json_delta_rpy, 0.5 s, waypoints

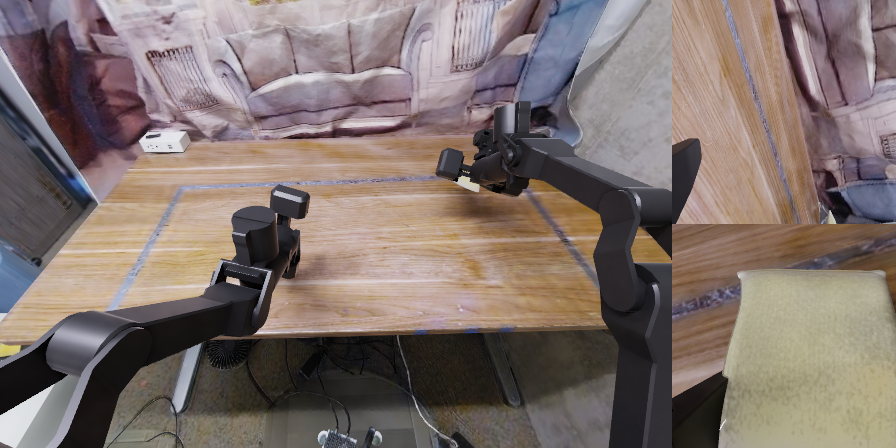R 616 -284 119, 71 0 -70, -20 -96 -21, 61. L 476 110 146, 94 -24 -23, 18 -22 96, 86. Camera 67 43 546, 69 -1 -72, -4 -100 -2

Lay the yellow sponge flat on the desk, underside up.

{"right": {"position": {"x": -79.0, "y": 119.0, "z": 60.0}, "rotation": {"roll": 12.4, "pitch": 7.4, "yaw": 2.4}, "grip": 0.62}, "left": {"position": {"x": -20.4, "y": -49.2, "z": 12.0}, "rotation": {"roll": -39.6, "pitch": 0.5, "yaw": -1.9}}}
